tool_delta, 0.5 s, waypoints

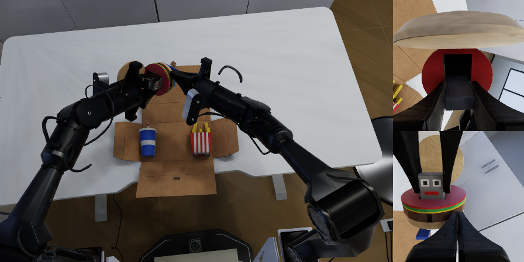R -57 616 381, -80 13 58, 25 -81 53, 0. L -114 623 362, 51 56 65, 22 -82 53, 28. Camera 854, -1 93 36, 100 1 0

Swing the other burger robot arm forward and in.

R499492476503500501500 L496498501501498501472
